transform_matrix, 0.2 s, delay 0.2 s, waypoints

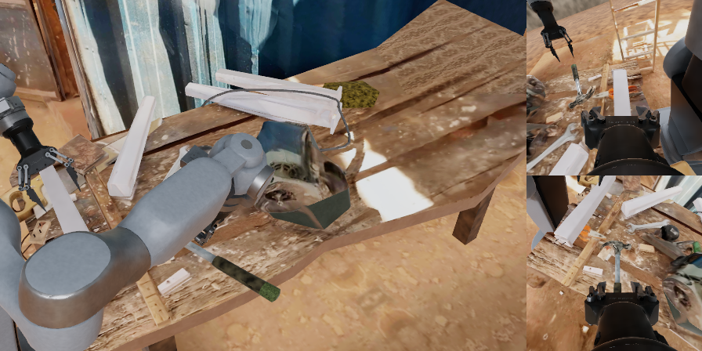R 425 -297 139, 2 41 -91, 93 34 17, 59. L 218 -11 121, 11 -72 -69, -96 9 -25, 84. Camera 61 -996 998, 43 60 -67, 81 -58 0
right matrix: -0.378 0.926 0.018 0.425 0.847 0.338 0.410 -0.297 0.373 0.170 -0.912 0.139; gripper: 0.059
left matrix: -0.241 -0.964 0.111 0.218 -0.690 0.090 -0.718 -0.011 0.682 -0.250 -0.687 0.121; gripper: 0.084

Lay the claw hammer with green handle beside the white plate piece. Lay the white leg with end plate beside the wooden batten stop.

right matrix: -0.380 0.925 0.014 0.425 0.846 0.341 0.411 -0.298 0.375 0.168 -0.912 0.139; gripper: 0.060
left matrix: -0.233 -0.966 0.113 0.218 -0.690 0.083 -0.719 -0.007 0.685 -0.246 -0.686 0.134
